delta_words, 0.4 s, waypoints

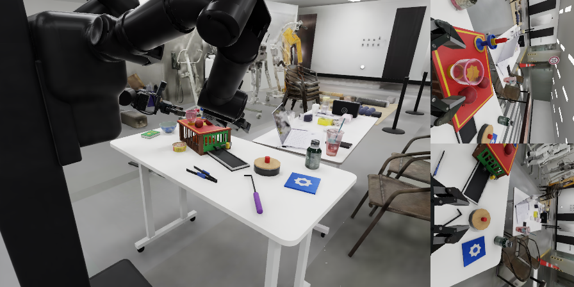R 97 291 912, 48 58 66, 81 -1 -58, 38. L -169 348 1368, 91 34 24, 25 0 -97, 85. Camera 542, 0 36 93, 100 0 0

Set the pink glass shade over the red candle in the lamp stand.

R left 1 tipaway 0 open 1 L right 40 down 15 away 10 tipaway 0 open 1
